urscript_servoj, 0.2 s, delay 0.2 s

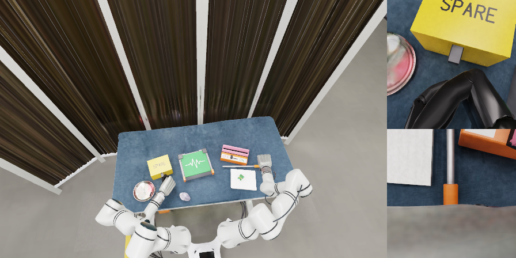R joints 35 -74 3 -90 -29 59 -46, 398 -431 18, 2 18 -98, 99 -12 0, 17, tips -17 98 106, -34 114 132, -30 86 77, -42 85 60, -61 80 54. L joints -34 -94 10 -92 77 73 96, 359 204 46, 50 28 -82, 50 -87 1, 0, tips 6 96 101, 31 103 134, 31 83 84, 45 84 68, 61 80 58. Camera -95 34 1296, 55 -3 -83, -10 -99 -3
servoj([0.6023, -1.2842, 0.0460, -1.5663, -0.5088, 1.0362, -0.7998]) # right
rq_move(214) # right
set_thumb([-0.017, 0.098, 0.106]) # right
set_index([-0.034, 0.114, 0.132]) # right
set_middle([-0.030, 0.086, 0.077]) # right
set_ring([-0.042, 0.085, 0.060]) # right
set_little([-0.061, 0.080, 0.054]) # right
servoj([-0.6009, -1.6322, 0.1826, -1.5988, 1.3412, 1.2798, 1.6828]) # left
rq_move(255) # left
set_thumb([0.006, 0.096, 0.101]) # left
set_index([0.031, 0.103, 0.134]) # left
set_middle([0.031, 0.083, 0.084]) # left
set_ring([0.045, 0.084, 0.068]) # left
set_little([0.061, 0.080, 0.058]) # left

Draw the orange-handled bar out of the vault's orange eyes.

servoj([0.5969, -1.3068, 0.0431, -1.5376, -0.5187, 1.0319, -0.7927]) # right
rq_move(255) # right
set_index([-0.035, 0.114, 0.132]) # right
servoj([-0.5771, -1.6967, 0.1968, -1.4707, 1.3846, 1.3124, 1.6975]) # left
set_thumb([0.006, 0.096, 0.102]) # left
set_index([0.031, 0.104, 0.135]) # left
